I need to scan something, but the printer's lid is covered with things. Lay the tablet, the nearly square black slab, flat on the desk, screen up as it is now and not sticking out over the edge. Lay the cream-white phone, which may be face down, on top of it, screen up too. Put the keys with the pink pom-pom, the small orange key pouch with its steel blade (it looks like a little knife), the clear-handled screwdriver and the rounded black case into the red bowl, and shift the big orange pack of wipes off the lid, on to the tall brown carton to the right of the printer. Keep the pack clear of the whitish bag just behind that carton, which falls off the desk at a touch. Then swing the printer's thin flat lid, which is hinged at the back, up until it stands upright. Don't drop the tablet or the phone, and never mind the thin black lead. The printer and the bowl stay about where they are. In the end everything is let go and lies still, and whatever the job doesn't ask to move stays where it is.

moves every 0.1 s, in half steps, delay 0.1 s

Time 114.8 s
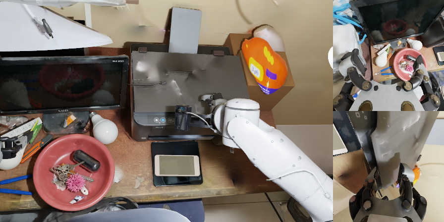C562 R565704360496582557493443582051e620651264 L435684325505556583600500494121e399697220

R500486489521500502500
R500494485519500501500
R501506487516500503500
R501510492519500501500
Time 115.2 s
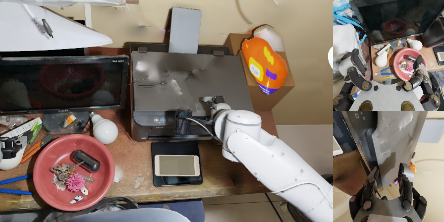C562 R564702359495573568494432573050e623652260 L435684325505556583600500494121e399697220

R502514490515500500500
R500514489514498502500
R500514494518498503500
R503516493517500501500
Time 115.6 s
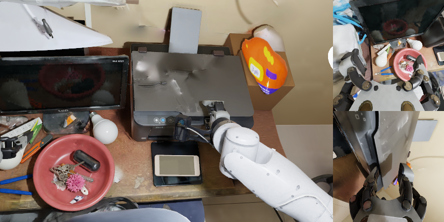C562 R564703358493562578495422562050e625654256 L435684325505556583600500494121e399697220

R501514492507500499500
R500508494
hold
hold
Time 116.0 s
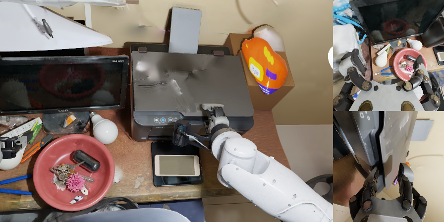C562 R565705357494560580494420560050e626655255 L435684325505556583600500494121e399697220

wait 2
R498492514510500502500
R498486530519500501500
R499470523521500502500
R497450516521500502500
R498424521523500503500
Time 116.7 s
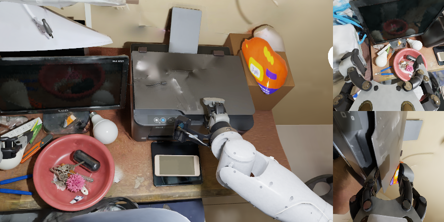C562 R564699361493548587495412548050e626655255 L435684325505556583600500494121e399697220

R497406527525502502500
R497398538525502502500
R496396546524500504500
R495396559523500503500
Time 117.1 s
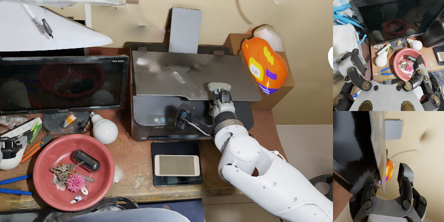C562 R564682368493534594496406533050e625654256 L435684325505556583600500494121e399697220

R495398563519500501500
R493406573514500502500e472502540
R492410581514500502500e465504548
R492434577509500504500
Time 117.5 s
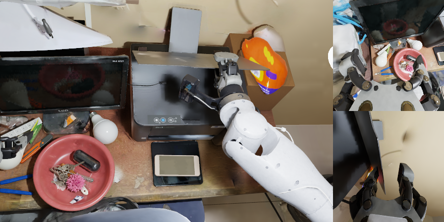C562 R563663382492523597497403523050e621652263 L435684325505556583600500494121e399697220

R491452568
R493454564504500502500
R492458566
R493464569
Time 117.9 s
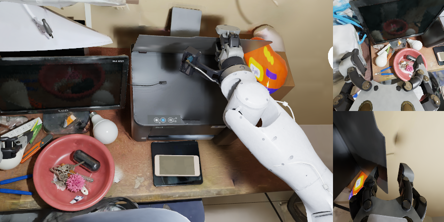C562 R562656395492521597498402521050e614651271 L435684325505556583600500494121e399697220

R493468562
R494476556
R492482549
R493488543
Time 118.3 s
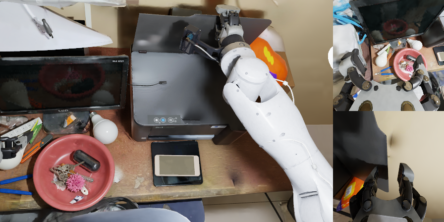C562 R561652407492521597498402521050e606649277 L435684325505556583600500494121e399697220

R495492526
R495492522
R495494522
R496494520
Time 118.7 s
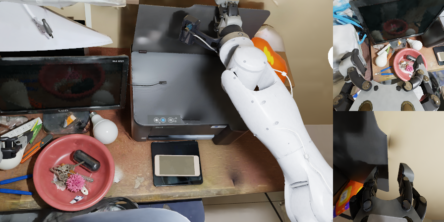C562 R561651412492521597498402521050e601648280 L435684325505556583600500494121e399697220

R496494516
R496494514
R496494514
R497494512
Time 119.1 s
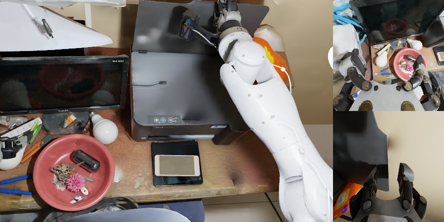C562 R560651415492521597498402521050e598648282 L435684325505556583600500494121e399697220

R497494512
R497494512
R498494506
R499496502
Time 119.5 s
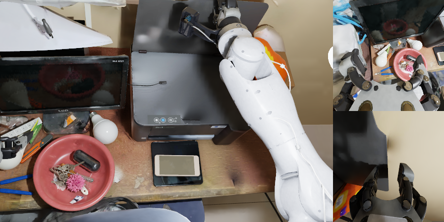C562 R560651417492521597498402521050e597647283 L435684325505556583600500494121e399697220

hold
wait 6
R501496472
R504492450
R507492447
